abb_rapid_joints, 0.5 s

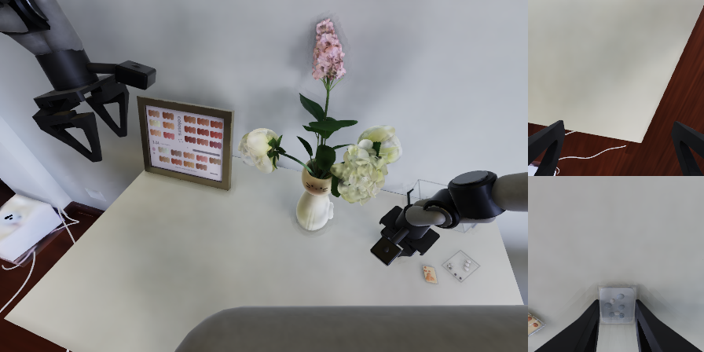R joints -66 60 -99 -100 -21 2 -44, 372 -247 12, 1 0 -100, 79 62 0, 28. L joints -109 66 -100 -88 28 9 -87, 399 312 313, -21 -15 -97, -98 -2 22, 86. Torso joints 589. Base. Camera 65 61 575, 70 0 -72, 0 -100 0
T_ROB_R: MoveAbsJ [-66.3,59.9,-98.9,-100.2,-20.6,2.4,-43.8], vmax, fine, tool0;
T_ROB_R: g_MoveTo 28.4;
T_ROB_L: MoveAbsJ [-108.5,66.0,-99.7,-87.9,28.3,8.7,-87.3], vmax, fine, tool0;
T_ROB_L: g_MoveTo 85.8;
Set_torso [588.7];
Set_base [0.0,0.0,0.0];

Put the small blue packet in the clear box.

T_ROB_R: MoveAbsJ [-72.4,64.3,-99.2,-105.3,-19.0,1.2,-46.9], vmax, fine, tool0;
T_ROB_R: g_MoveTo 16.2;
T_ROB_L: g_MoveTo 86.1;
